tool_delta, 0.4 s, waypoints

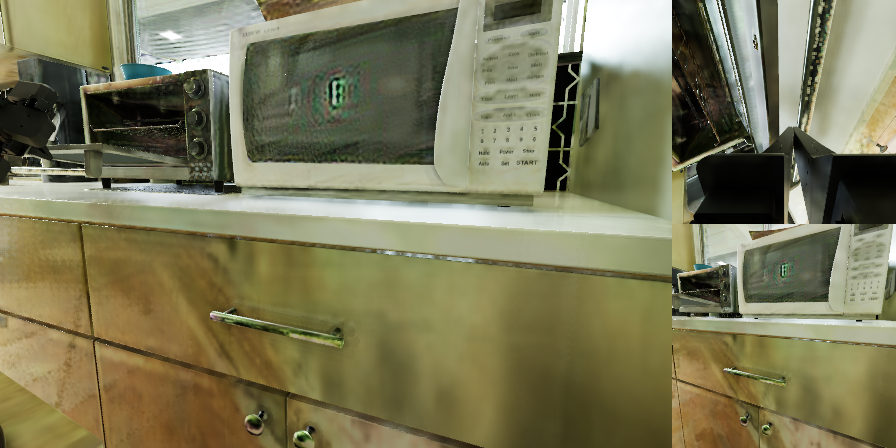R -532 -21 644, 3 53 84, -20 83 -52, 0. Camera 57, 0 16 99, 100 0 0

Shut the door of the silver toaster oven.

R497480491499500500500
